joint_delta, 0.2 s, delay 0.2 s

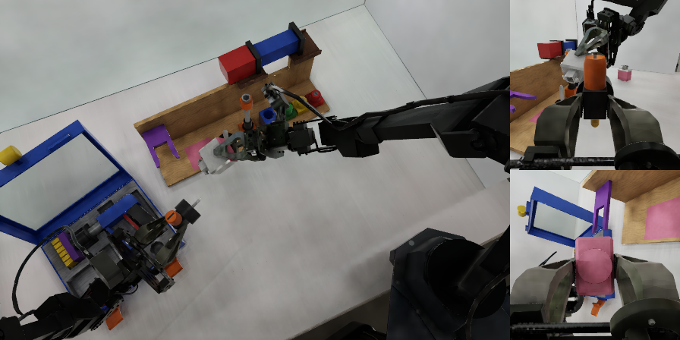R joints 8 21 37 -65 -50 101, 419 -64 159, 49 79 -38, 7 -47 -88, 38. L joints 0 41 42 73 -91 -8, 341 86 143, 29 -96 4, -96 -29 0, 26. Camera 153 15 763, 31 -17 -94, -51 -86 -1

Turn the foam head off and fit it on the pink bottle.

R570438489586747438462 L500500500500500500474
